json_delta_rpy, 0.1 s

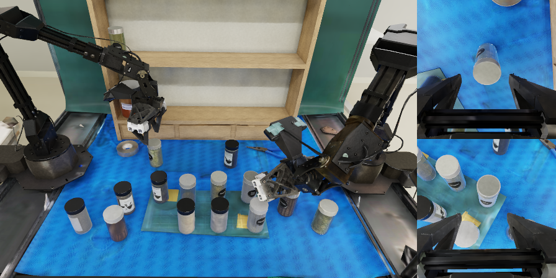R -159 -148 140, 60 32 -73, 49 -87 3, 61. L 53 172 119, 1 1 -100, 95 -30 0, 61. Camera -621 5 603, 81 -1 -59, 0 -100 2

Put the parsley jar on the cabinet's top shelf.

{"right": {"position": {"x": -9.4, "y": -3.2, "z": -0.1}, "rotation": {"roll": 1.9, "pitch": -2.6, "yaw": 2.1}, "grip": 1.00}, "left": {"position": {"x": -0.1, "y": -0.3, "z": 4.3}, "rotation": {"roll": -0.4, "pitch": 0.0, "yaw": 0.3}, "grip": 1.00}}
